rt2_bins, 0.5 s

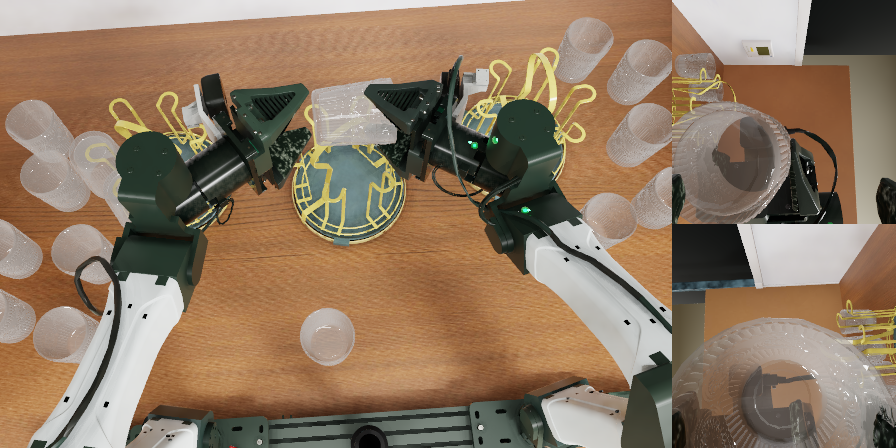R 371 -26 304, 55 83 -6, -7 -3 -100, 77. L 353 64 337, 57 -82 -2, -1 -3 100, 93. Camera 15 32 903, 34 0 -94, -6 -100 -2

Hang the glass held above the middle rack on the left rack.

0 129 128 128 128 128 127 156 137 117 125 126 128 129 0
